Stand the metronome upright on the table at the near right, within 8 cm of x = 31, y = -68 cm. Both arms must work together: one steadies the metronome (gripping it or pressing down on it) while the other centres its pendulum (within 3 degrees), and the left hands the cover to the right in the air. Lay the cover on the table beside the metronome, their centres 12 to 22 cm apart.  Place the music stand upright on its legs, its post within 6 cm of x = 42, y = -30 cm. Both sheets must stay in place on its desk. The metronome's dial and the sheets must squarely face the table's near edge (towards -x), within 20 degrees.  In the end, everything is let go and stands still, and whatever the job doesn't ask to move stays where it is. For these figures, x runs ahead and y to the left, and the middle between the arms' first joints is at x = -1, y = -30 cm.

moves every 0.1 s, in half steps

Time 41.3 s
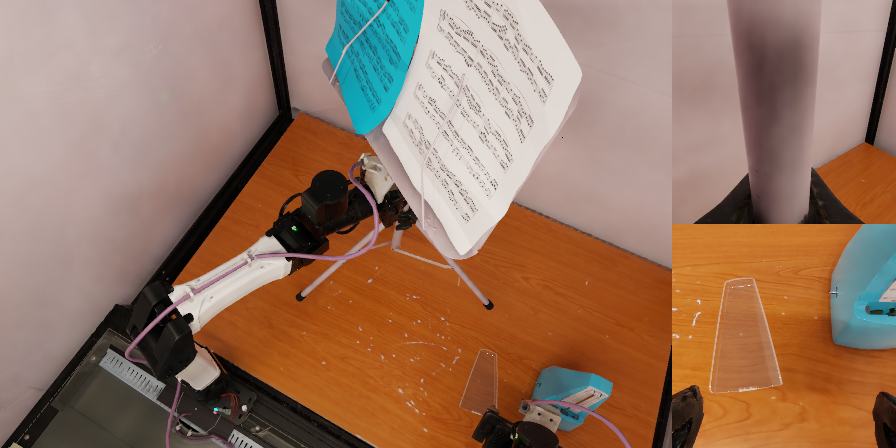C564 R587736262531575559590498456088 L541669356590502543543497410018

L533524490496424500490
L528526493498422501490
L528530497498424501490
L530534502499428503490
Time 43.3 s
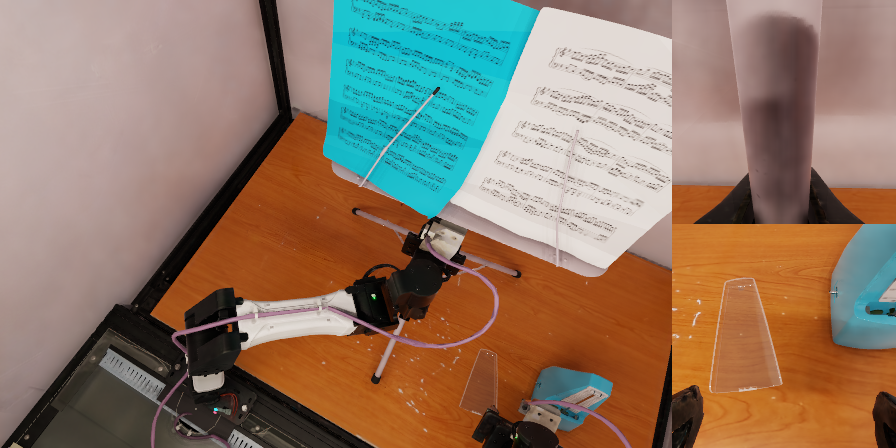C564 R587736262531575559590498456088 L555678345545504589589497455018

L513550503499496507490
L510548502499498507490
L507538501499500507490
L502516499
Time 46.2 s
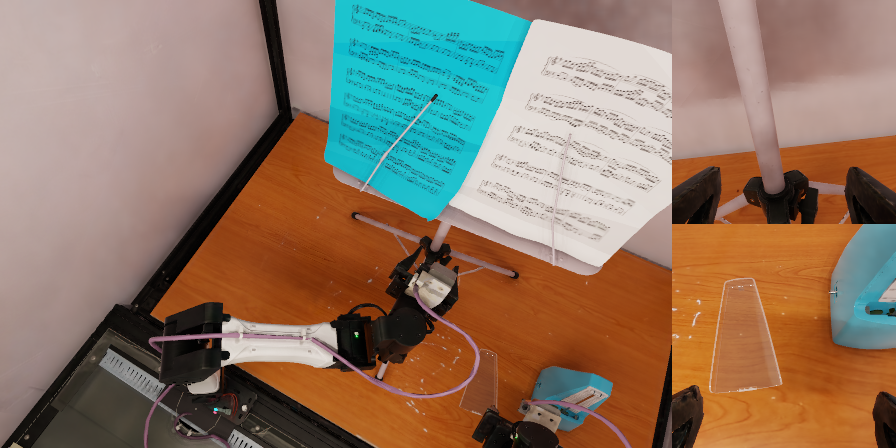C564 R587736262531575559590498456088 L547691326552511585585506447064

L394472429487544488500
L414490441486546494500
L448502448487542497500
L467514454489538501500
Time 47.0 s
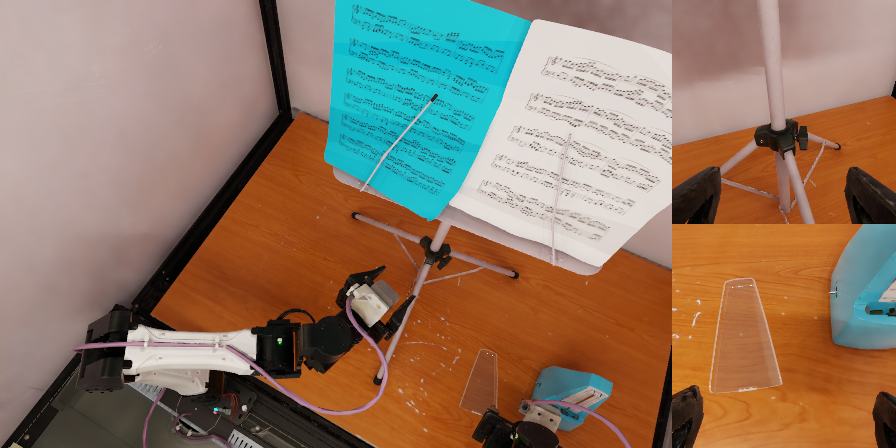C564 R587736262531575559590498456088 L530691315572517567568501427064

L500488496498504492500
L497486495498502492500
L496486497498502492500
L497484499499500494500
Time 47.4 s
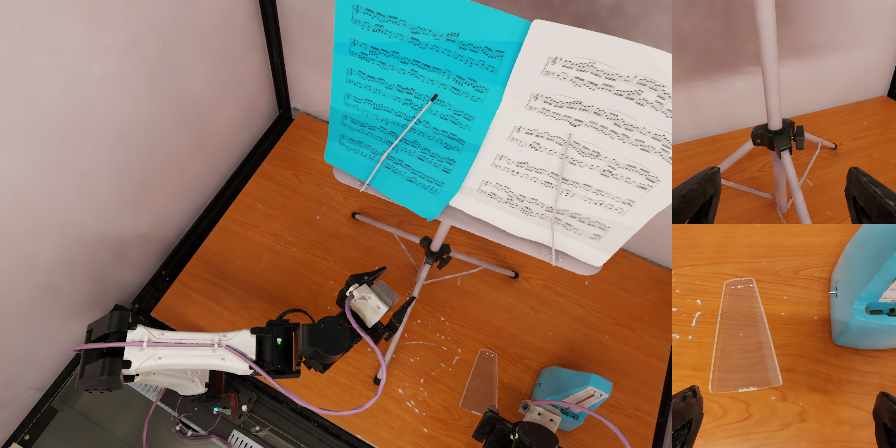C564 R587736262531575559590498456088 L530690314573517566567499426064

L496488500
L500492500
L500496500
L501496502
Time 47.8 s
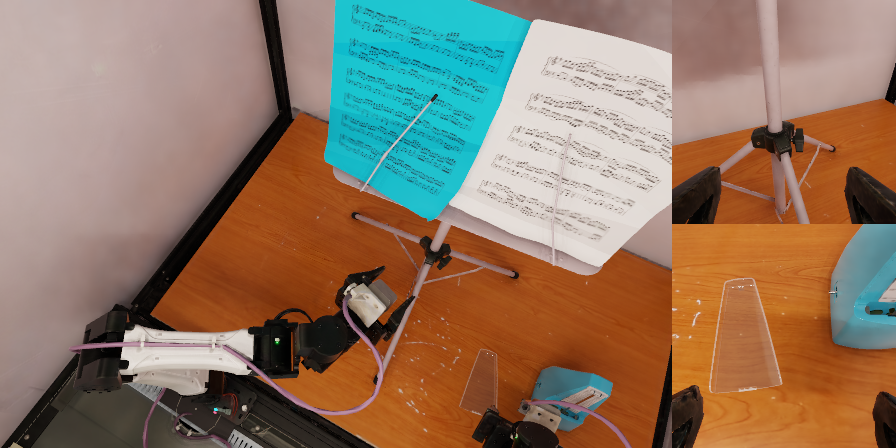C564 R587736262531575559590498456088 L530689314573516566567498426064

L501496502
L501496502
L501496502
L500496500
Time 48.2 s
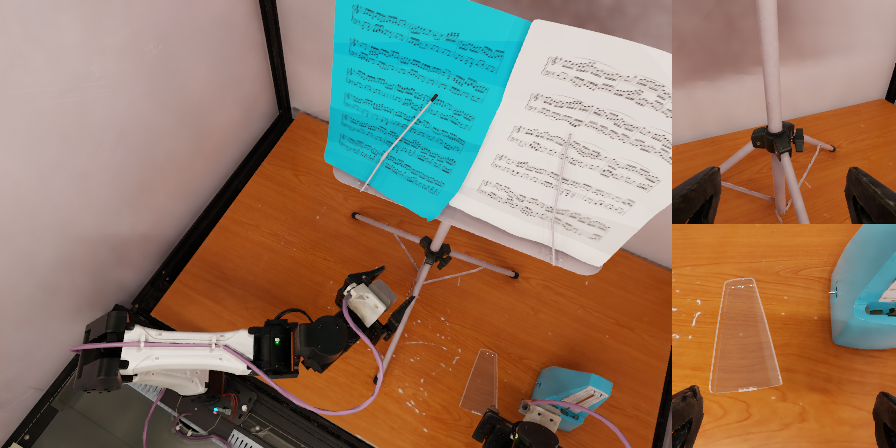C564 R587736262531575559590498456088 L530689314573516566567498426064

L502496499
hold
hold
hold
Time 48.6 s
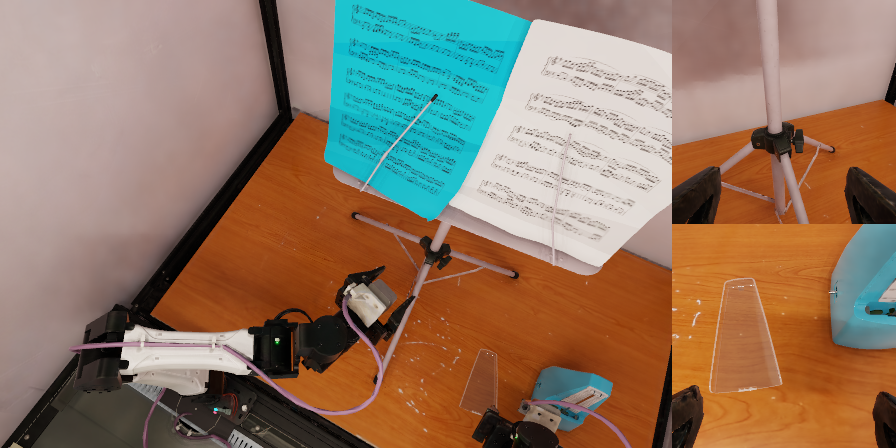C564 R587736262531575559590498456088 L530689314573516566567498426064

hold
hold
hold
hold
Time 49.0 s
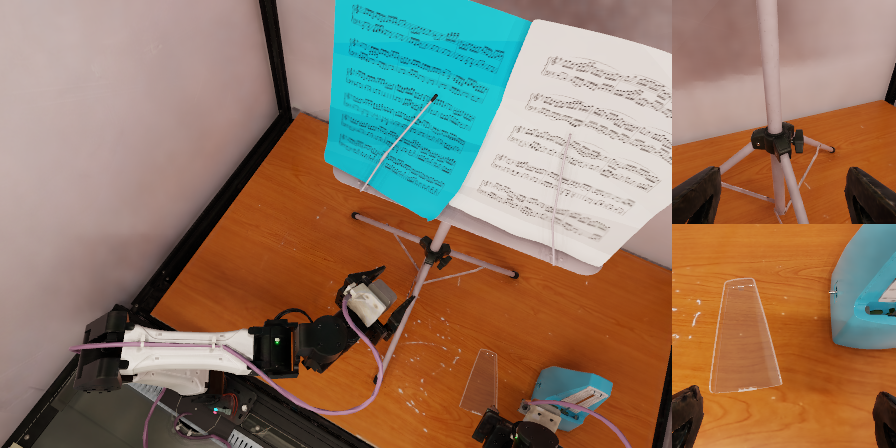C564 R587736262531575559590498456088 L530689314573516566567498426064

done
